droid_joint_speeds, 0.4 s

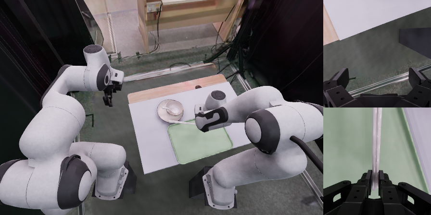R joints 24 -7 -11 -168 -5 161 -114, 316 -226 90, -2 -1 -100, 100 -4 -1, 9. L joints 0 -41 1 -154 -1 111 45, 319 312 318, -4 -2 -100, -100 -2 4, 85. Camera -183 33 1122, 50 2 -86, 7 -100 2

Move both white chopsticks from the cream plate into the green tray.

[0.00, 0.23, -0.18, 0.03, 0.07, 0.21, -0.52, 1.00, 0.00, 0.00, 0.00, 0.00, 0.00, 0.00, 0.00, 0.00]
